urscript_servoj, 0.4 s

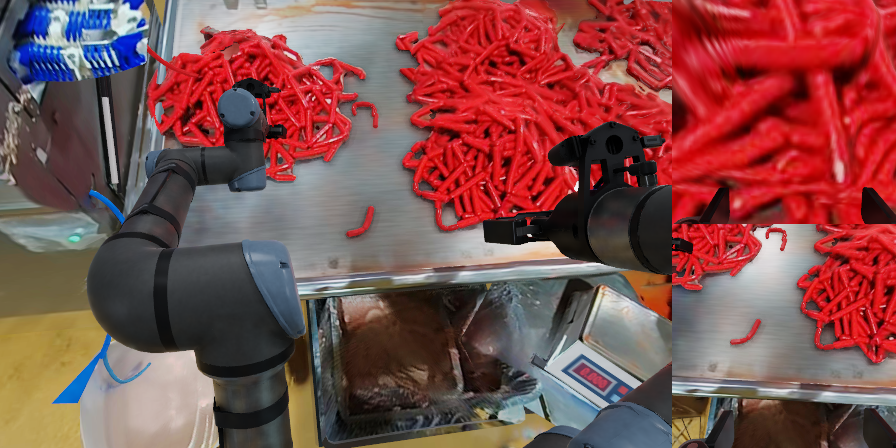R joints -72 -53 -112 -77 81 16, 377 -291 416, 49 -1 -87, 0 -100 0, 88. L joints -92 -142 -70 -28 86 7, 884 51 37, 50 -9 -86, -17 -98 0, 88. Camera 176 31 879, 44 -15 -88, -17 -98 8
servoj([-1.2518, -0.9337, -1.9520, -1.3424, 1.4152, 0.2754]) # right
rq_move(0) # right
servoj([-1.5974, -2.4800, -1.2215, -0.4900, 1.4977, 0.1203]) # left
rq_move(0) # left

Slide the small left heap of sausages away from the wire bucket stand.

servoj([-1.6023, -2.5305, -1.1196, -0.5447, 1.4989, 0.1159]) # left
